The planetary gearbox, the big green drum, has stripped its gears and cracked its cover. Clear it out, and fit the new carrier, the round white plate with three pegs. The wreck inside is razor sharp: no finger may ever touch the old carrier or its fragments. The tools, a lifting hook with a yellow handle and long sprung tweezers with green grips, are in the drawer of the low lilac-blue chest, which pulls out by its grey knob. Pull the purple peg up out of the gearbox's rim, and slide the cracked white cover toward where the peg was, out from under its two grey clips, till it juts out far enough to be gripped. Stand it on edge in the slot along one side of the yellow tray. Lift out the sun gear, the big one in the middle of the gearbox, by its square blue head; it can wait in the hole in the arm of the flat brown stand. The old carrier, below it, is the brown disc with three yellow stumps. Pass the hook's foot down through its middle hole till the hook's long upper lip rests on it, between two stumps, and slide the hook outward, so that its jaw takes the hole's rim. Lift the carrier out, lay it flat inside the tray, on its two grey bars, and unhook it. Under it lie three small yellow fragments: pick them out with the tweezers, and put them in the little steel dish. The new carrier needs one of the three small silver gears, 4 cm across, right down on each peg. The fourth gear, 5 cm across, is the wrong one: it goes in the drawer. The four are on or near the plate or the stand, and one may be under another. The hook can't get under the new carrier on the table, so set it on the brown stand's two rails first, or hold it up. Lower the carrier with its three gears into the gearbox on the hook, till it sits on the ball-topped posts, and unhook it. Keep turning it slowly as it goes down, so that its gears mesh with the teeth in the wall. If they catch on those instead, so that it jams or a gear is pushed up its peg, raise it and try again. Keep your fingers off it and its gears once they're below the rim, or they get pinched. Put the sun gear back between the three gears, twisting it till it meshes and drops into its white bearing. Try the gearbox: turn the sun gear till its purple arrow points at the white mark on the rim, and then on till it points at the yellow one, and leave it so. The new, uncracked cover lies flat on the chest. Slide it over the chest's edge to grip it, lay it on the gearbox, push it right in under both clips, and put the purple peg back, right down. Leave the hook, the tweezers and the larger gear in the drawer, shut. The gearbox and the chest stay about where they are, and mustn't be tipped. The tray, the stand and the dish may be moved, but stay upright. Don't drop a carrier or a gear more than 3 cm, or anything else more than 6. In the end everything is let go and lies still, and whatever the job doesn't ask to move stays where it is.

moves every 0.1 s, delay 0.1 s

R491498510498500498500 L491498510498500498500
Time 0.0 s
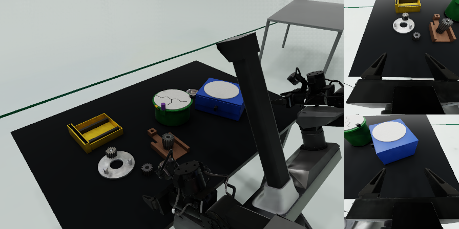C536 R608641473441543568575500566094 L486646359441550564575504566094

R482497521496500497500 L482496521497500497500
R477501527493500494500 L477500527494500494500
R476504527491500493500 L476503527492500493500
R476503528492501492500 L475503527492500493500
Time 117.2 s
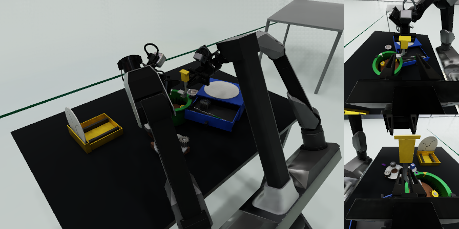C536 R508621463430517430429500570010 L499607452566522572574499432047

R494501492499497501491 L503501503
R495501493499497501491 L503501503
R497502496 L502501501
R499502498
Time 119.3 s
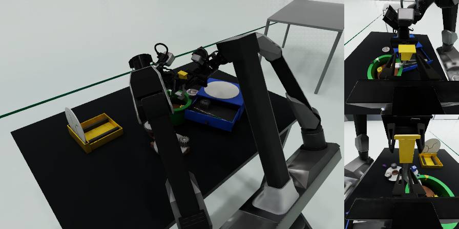C536 R507621460433515428427500568010 L506610461568523569571499430047

L506501506
L505501505
L503500503500501500460
L501499502500500500460
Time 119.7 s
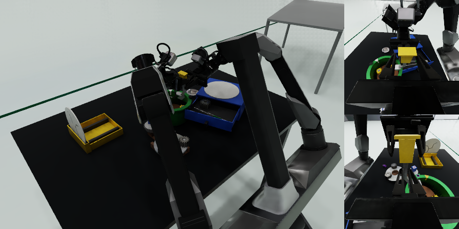C536 R507621460433515428427500568010 L508610462568523569571499430033

L500499501500500500468
L500500501501500500476
L500500501501500500476
L499499501501500500476
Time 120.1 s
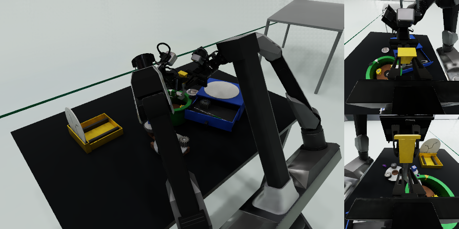C536 R507621461433515428427500568010 L508610462569523569571499430025

hold
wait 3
R500499500500500500525
R500500500500500500525
R500501501501500499518
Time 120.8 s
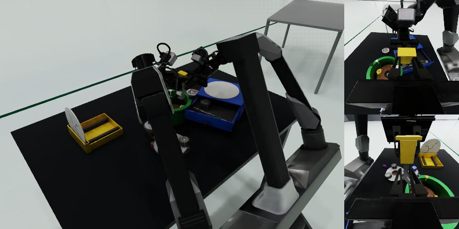C536 R507621460433515427426500568031 L508611463569523569571499430024

R500501502
R499501502
R499502501
R499502501
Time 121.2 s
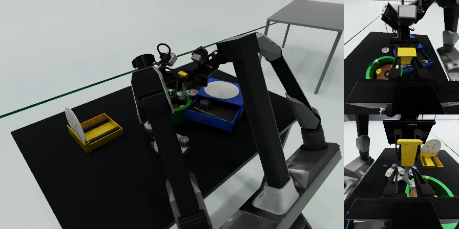C536 R507620460433515427426499567033 L508611463569523569571499429024

R506500508
R511498512
R511497513
R509494510
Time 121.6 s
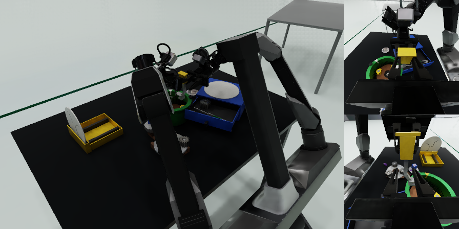C536 R509622463434516427426501567033 L508611463569523569571499430024

R508493509
R507494508
R507495507
R507495506
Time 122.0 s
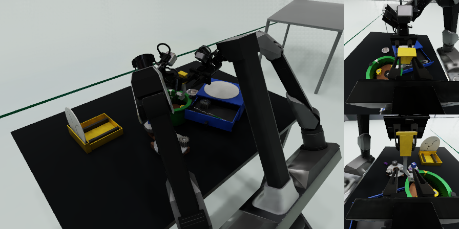C536 R512621466433516427426501567033 L508611463569523569571499430024

R506495507
R506495507
R504496505
R503496502
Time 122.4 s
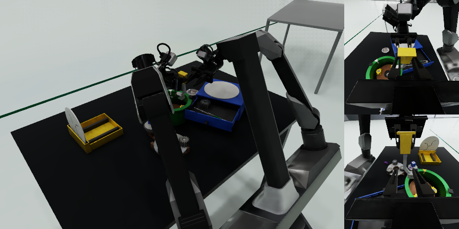C536 R514621468433516427426501568033 L508611463569523569571499430024

R502496501
R501496501
R501497501
R501497501
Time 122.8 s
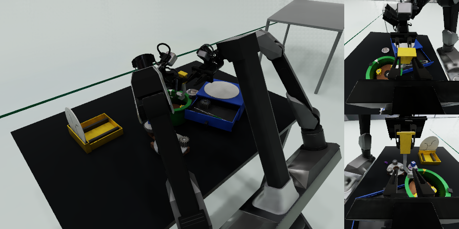C536 R514620468433516427426500568033 L508611463569523569571499429024

R501498500
hold
hold
hold
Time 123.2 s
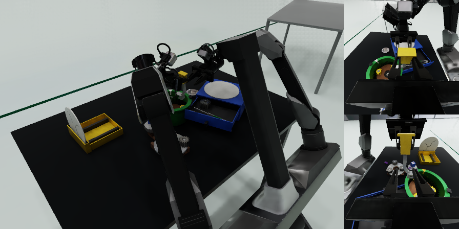C536 R514619468433516427426500568033 L508611463569523569571499429024

hold
R505504496507499502500
R509509493515497503500
R512511491518496501500
R512510489518495501500
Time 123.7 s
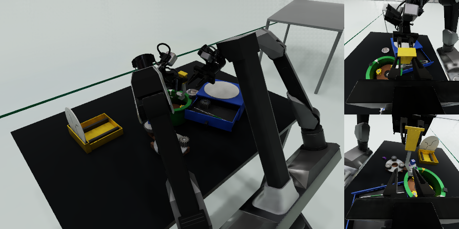C536 R517623467435526429424485564033 L508611463569523569571499429024

R512509490518494502500
R512508490518494502500
R512509491518494501500
R512509491518493501500
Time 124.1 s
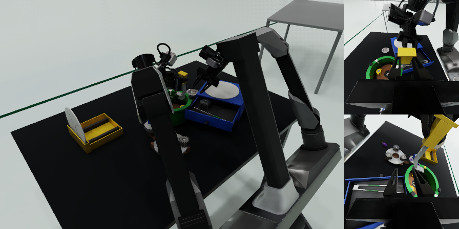C536 R521627464439543434421466551033 L508611463569523569571499429024

R512508492518493500500
R512508492518493500500
R512507493518492501500
R512507494518492501500
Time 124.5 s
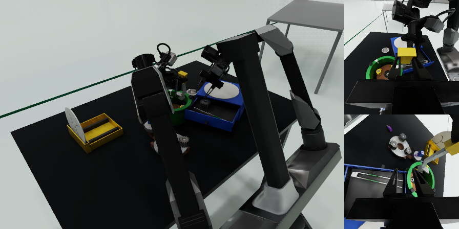C536 R526631462445560442417453531033 L508611463569523569571499429024

R512508494518492500500
R512507494517491500500
R512506494517491500500
R511507495518491500500
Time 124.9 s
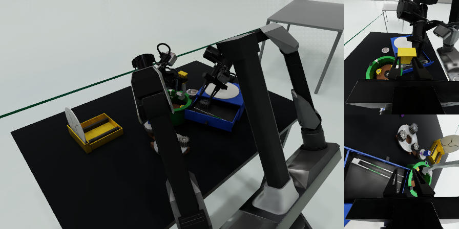C536 R530635460450573453415447508033 L508611463569523569571499429024

R511506495518491501500 L498501509498493501490
R510506497517491501500 L495503517496487502490
R510505497517491501500 L496502520496484502490
R509505497518491501500 L496504521496483502490
